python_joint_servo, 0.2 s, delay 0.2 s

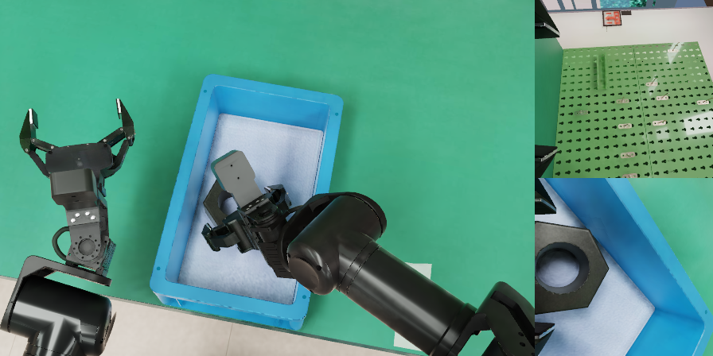R joints -50 -1 77 -65 -69 43 -24, 482 163 34, 42 41 -81, 70 -72 0, 107. L joints 13 21 2 -110 12 -1 26, 519 386 277, 92 34 18, 36 -93 -9, 107. Camera 136 44 1078, 37 7 -93, 19 -98 0
right.servo_j([-0.868, -0.012, 1.350, -1.141, -1.198, 0.752, -0.426])
right.gripper.move(0.107)
left.servo_j([0.222, 0.366, 0.031, -1.913, 0.201, -0.013, 0.445])
left.gripper.move(0.107)

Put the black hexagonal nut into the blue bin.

right.servo_j([-0.902, -0.055, 1.288, -1.274, -1.292, 0.855, -0.530])
